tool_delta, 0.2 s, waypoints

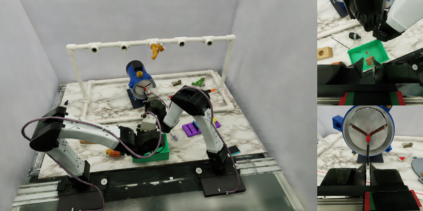R -67 786 837, -34 3 94, 94 4 34, 6. L -42 749 546, 22 50 84, 97 -1 -24, 26. Camera 886, 0 70 72, 100 0 0

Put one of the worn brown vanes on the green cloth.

R503500505499501500494 L500500500500500500501
